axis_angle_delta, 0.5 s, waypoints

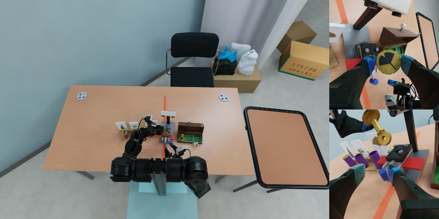R 239 -39 113, 86 51 1, 47 -79 -38, 35. L 331 4 182, 48 -66 -57, -26 -73 63, 40. Camera -179 -37 1311, 50 2 -87, 1 -100 -1

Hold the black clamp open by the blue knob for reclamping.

right position: -1.1 -0.1 -2.5; rotation: -0.87 -0.47 -0.15 14.0; gripper: 3.6
left position: 0.0 -1.6 0.0; rotation: 0.65 -0.67 -0.36 22.0; gripper: 0.0
